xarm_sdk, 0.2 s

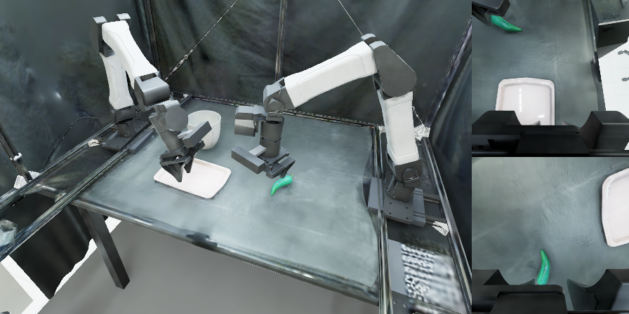R -63 -123 71, 1 4 -100, 40 92 4, 61. L -176 125 69, -3 -45 -89, -100 7 0, 43. Camera -709 -248 599, 75 29 -60, 36 -93 0
right.set_servo_cartesian([-62.6, -123.1, 71.3, 177.7, -0.2, 156.3])
right.set_gripper_position(696)
left.set_servo_cartesian([-175.6, 125.4, 68.7, -179.8, -26.8, -93.9])
left.set_gripper_position(491)

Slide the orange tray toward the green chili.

right.set_servo_cartesian([-59.0, -135.2, 62.5, 180.7, 3.2, 158.3])
right.set_gripper_position(711)
left.set_servo_cartesian([-175.7, 138.9, 54.4, -179.3, -22.5, -94.0])
left.set_gripper_position(512)
